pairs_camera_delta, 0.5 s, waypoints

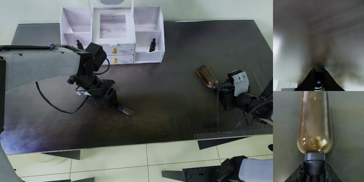R 322 -2 620, -33 -35 88, 91 -35 20, 22. L -80 53 584, 47 59 66, 43 -80 41, 10. Camera 567, 5 -44 -90

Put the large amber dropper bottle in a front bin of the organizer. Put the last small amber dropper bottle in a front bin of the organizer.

R: position x=-15 y=-6 z=-76 rotation rx=-15.1 ry=+11.5 rz=+18.8 grip=-22 | L: position x=-24 y=-58 z=-39 rotation rx=+18.2 ry=+4.3 rz=+12.1 grip=-10
